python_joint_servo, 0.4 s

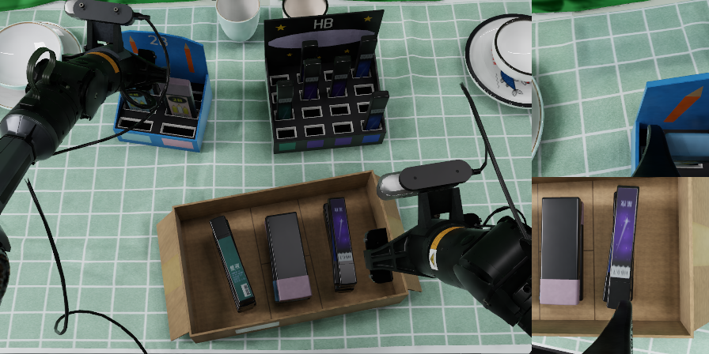R joints 39 65 -50 -8 59 30, 211 -160 172, 35 14 -93, 21 -98 -7, 81. L joints -11 106 -77 5 21 -7, 499 208 125, 66 -10 -74, -15 -99 0, 45. Camera 4 -2 851, 39 2 -92, 1 -100 -1
right.servo_j([0.689, 1.133, -0.875, -0.136, 1.026, 0.527])
right.gripper.move(0.081)
left.servo_j([-0.189, 1.855, -1.338, 0.084, 0.365, -0.118])
left.gripper.move(0.045)

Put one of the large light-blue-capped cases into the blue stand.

right.servo_j([0.711, 1.180, -0.910, -0.125, 1.029, 0.555])
right.gripper.move(0.082)
left.servo_j([-0.189, 1.852, -1.338, 0.085, 0.367, -0.119])
left.gripper.move(0.060)
